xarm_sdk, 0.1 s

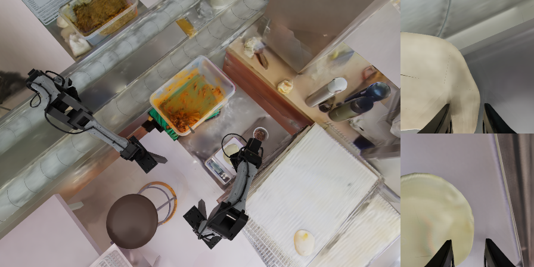R 340 -137 60, -5 -1 -100, -31 -95 2, 27. L -62 688 61, 0 -1 -100, 92 -39 0, 28. Camera 183 -34 1027, 13 14 -98, 74 -68 0
right.set_servo_cartesian([339.6, -137.4, 59.7, 178.9, 2.6, -17.9])
right.set_gripper_position(232)
left.set_servo_cartesian([-62.1, 688.5, 60.5, 179.7, 0.5, 67.2])
left.set_gripper_position(239)

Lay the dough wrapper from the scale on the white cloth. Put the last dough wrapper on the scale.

right.set_servo_cartesian([346.3, -138.5, 58.7, 179.6, 1.0, -17.9])
right.set_gripper_position(78)
left.set_servo_cartesian([-61.7, 688.7, 57.5, 179.7, 0.6, 67.2])
left.set_gripper_position(65)
